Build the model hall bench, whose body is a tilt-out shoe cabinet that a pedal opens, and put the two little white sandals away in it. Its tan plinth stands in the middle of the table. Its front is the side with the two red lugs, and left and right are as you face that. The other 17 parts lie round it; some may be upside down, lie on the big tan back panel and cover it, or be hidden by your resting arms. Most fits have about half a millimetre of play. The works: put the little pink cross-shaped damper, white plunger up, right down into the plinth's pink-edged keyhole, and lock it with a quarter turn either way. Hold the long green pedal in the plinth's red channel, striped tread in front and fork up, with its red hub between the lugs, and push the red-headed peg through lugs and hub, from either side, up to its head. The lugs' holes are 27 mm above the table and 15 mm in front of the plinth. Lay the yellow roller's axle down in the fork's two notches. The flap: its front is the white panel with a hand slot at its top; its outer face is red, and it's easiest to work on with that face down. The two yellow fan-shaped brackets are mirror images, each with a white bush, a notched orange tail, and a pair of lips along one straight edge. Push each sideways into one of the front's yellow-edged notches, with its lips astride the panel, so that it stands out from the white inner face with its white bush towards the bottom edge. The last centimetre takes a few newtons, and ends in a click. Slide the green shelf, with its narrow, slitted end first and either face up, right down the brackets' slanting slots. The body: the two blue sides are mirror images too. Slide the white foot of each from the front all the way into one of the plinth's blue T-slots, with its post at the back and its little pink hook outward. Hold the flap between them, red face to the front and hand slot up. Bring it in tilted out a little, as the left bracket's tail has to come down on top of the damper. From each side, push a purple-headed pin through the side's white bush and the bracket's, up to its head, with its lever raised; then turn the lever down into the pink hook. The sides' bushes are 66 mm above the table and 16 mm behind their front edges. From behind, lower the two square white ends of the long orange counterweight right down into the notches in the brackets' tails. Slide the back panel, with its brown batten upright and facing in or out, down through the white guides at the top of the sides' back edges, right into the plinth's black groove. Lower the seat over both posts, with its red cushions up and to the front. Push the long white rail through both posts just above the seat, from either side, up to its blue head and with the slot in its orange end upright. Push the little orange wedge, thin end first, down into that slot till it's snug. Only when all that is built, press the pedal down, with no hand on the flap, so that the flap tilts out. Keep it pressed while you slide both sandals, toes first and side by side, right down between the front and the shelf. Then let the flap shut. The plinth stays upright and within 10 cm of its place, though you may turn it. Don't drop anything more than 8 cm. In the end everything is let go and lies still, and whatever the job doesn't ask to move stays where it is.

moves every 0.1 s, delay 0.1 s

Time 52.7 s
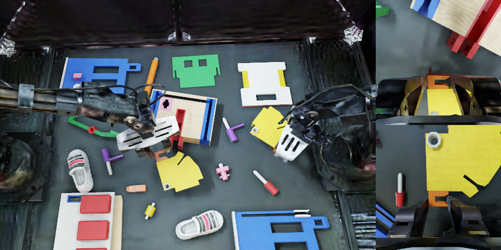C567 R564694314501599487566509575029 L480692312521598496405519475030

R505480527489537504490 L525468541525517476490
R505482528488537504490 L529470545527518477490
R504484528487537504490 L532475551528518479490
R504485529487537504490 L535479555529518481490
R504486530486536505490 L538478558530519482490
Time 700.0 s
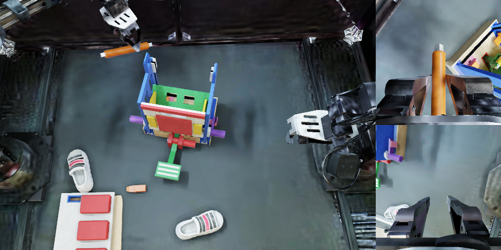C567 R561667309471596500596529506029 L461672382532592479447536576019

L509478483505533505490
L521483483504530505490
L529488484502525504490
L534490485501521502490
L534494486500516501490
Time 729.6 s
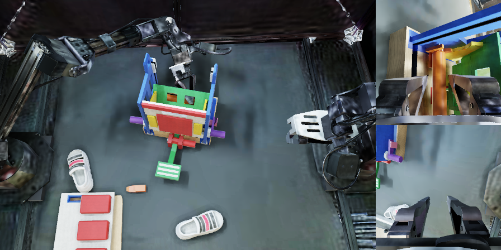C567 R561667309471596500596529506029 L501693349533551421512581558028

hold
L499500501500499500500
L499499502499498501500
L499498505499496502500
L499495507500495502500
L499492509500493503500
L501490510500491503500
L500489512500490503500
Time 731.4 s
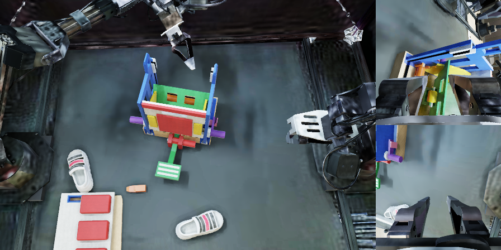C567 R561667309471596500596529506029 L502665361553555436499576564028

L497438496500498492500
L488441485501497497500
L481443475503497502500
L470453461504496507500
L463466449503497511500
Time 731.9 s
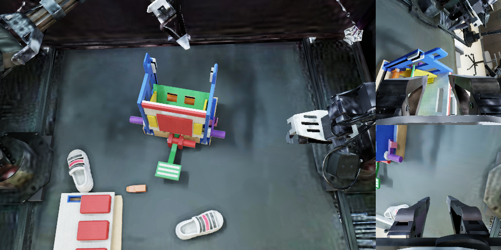C567 R561667309471596500596529506029 L499640357559554439501574567028

L458484440502497514500
L455496436501498516500
L454509435500499518500
L453517435501501518500
L453524435502503518500
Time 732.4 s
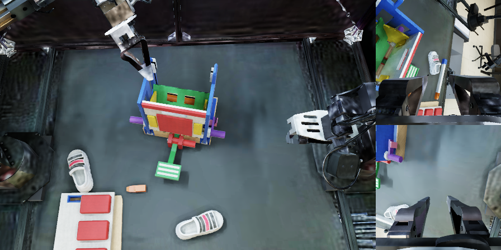C567 R561667309471596500596529506029 L478629327548568444482570569028

L453529436503505519500
L455534437504507519500
L455537439505509519500
L456542440506512519500
L457545441507514520500
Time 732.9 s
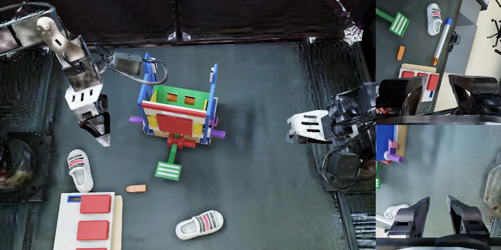C567 R561667309471596500596529506029 L457638297524580445473560575028

L459551444510516522500
L460554445512519522500
L461558449514520523500
L463561452516521523500
L468565457520519522500
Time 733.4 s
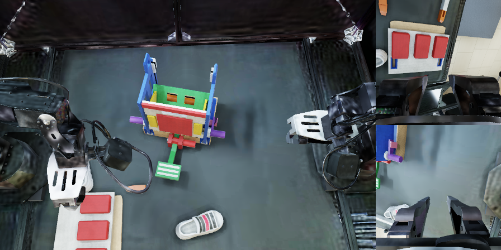C567 R561667309471596500596529506029 L439656271486589456482541589028

L472568461523519522500
L478571472525515520500
L483571481525512518500
L492556491520507512500
L497541496515504509500
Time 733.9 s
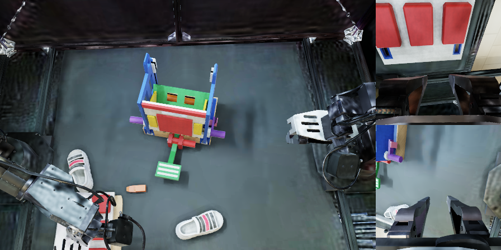C567 R561667309471596500596529506029 L427681256454588491498509600028

L501523500508501505500
L502513502505500502500
L502509502503499501500
L502508502503499501500
L502508502503499502500
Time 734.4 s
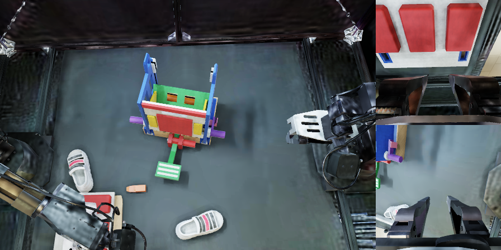C567 R561667309471596500596529506029 L427687255450587498499502600028

L500508502503500502500
L501508502503500502500
L501508502503499502500
L502508502503500502500
L501508502503500502500
L501508501503500502500
L501508502503500502500
L501508502503499502500
L502507501503499502500
L501507501
L502508502503500502500
L501508501
L502508501
L501508501502500502500
L502508502
L501508501503499502500
L501508502503499502500
L501508502503500502500
L501508502503500502500
L502508502503500502500
L502508502503500502500
L501509501502499502500
L504511502503499502531
L506513503504498502531
L505512503504498502518
L504510503504499502500
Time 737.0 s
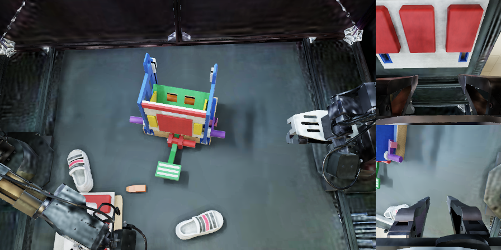C567 R561667309471596500596529506029 L427688255450587498499501600056

L508512505503499502500
L511515508503499502500
L519522513503499502500
L526527518503499502500
L521522515502499502500
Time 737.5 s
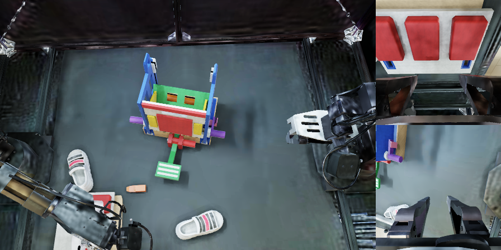C567 R561667309471596500596529506029 L431691258450587499499501600058

L512523514503499503500
L506526513503500503500
L504523511503500503500
L497522508503500503500
L491522505503500503500
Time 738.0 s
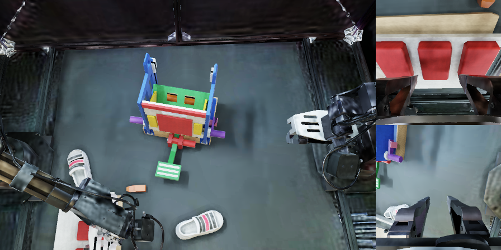C567 R561667309471596500596529506029 L436696261450587498499501600058

L490521504503500504500
L489520505503501504500
L489520504503501504500
L490519504503501503500
L490517504503500504500
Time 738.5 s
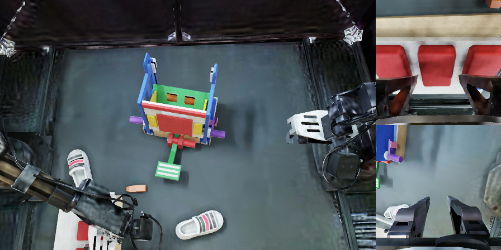C567 R561667309471596500596529506029 L434701262451587498498501600058

L491516504503501504500
L491515504503501504500
L494512504502501503500
L496509503502501502500
L496509503502500502500
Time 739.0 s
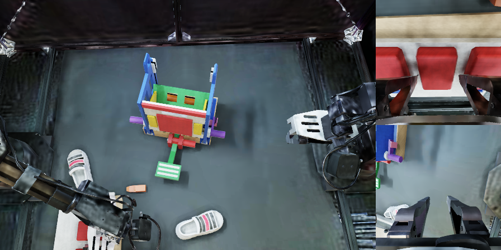C567 R561667309471596500596529506029 L433702262451587498498501600058

L496509503502500503500
L495508503503500503500
L495508503503500503500
L495508504503500503500
L496508503502500503500
L495508503502500503500
L496508504503500503500
L495508504503500503500
L495508504503500503500
L496508504503501503500
L495508504502501503500
L496508504503500503500
L496508504503500503500
L496508504503500503500
L496509503502500502500
L496509503502500503500
L495508504503500503500
L495508504503500503500
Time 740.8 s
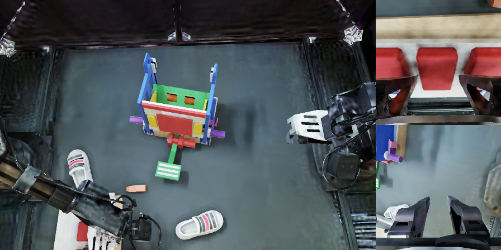C567 R561667309471596500596529506029 L433702261451587498498501600058

L495508504503501503500
L496508504503501503500
L495508504503501503500
L495508503503500503500
L496508503503500502500
L495508503503500503500
L493510505503501504500
L491511506504501505500
L489512507505501505500
L493511504504501504500
L496510502503501503500
L497509502502500503500
L498507501
L498508502
L499507502
L499508502
L499508502
L499508502
L499508502
L499508502
L499508502
L499508502
L499508502
L499508502
L499508503
L499508503
L499508502
L499508502
L498508502
L499508503
L499508502
L499508502
L499508502
L499508502
L499509502
L499508502
L499508503
L499509502
L499508502502500502460
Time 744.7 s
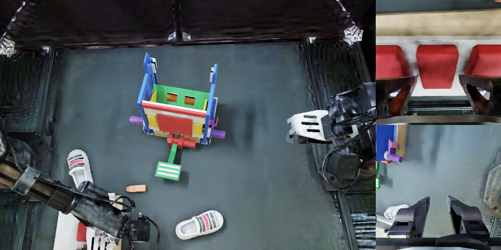C567 R561667309471596500596529506029 L432702261450587499499501600058

L499508502502500501460
L499508502502500501460
L499508503503500502460
L498508502502500502460
L498508503
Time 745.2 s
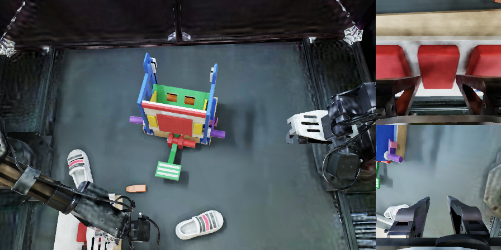C567 R561667309471596500596529506029 L433703261450587499499501600047

L499508502
L499508503
L498508502
L498508502
L498508502502500502490
L499508502
L499508503
L499507502
L498507502502501502490
L498507502
L499508502
L499507503
L498507503502500502490
L499507502
L499507502
L498507503502500502490
L499507502
L499507502
L498507502
L498507502
L498507502
L498508502502501502490
L498507502
L499507502
L499504502
L499500503503500502490
L499489503
L500478503502500500490
L500465509499500496490
L499457515497500493490
L498453529496498489490
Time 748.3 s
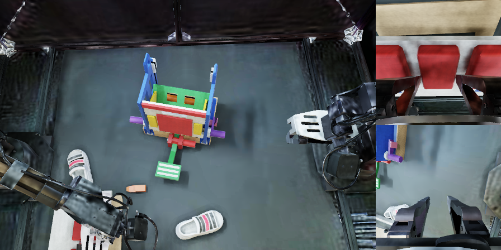C567 R561667309471596500596529506029 L432696262451587499499501600047

L497454541496495486490
L497459554497490485490
L495466562498486485490
L495476568500481488490
L494484570502478490490
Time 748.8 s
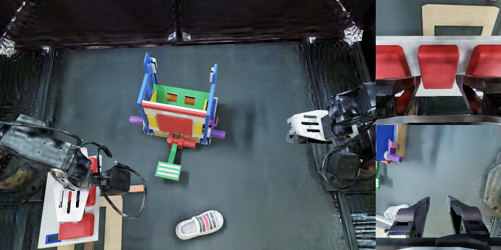C567 R561667309471596500596529506029 L431672281477596487489510599047

L493493570503477495490
L493499568504475498490
L496504570503474502490
L498508569503475505490
L497515572501476510490
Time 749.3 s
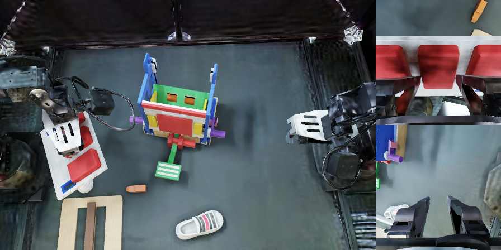C567 R561667309471596500596529506029 L428668311492599485454509589047

L498519572499477512490
L498527570496481514490
L498534568494484515490
L499543560492490516490
L500549552490494516490
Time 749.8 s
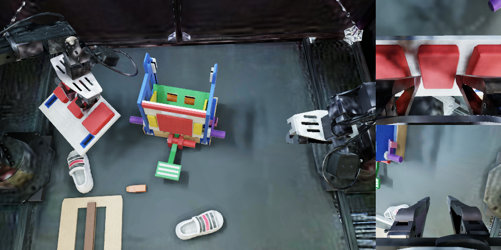C567 R561667309471596500596529506029 L426677340481596477429503571047

L501553537490498514490
L502554528491501513490
L499549515493502510490
L497543507495501507490
L496531503497500504490
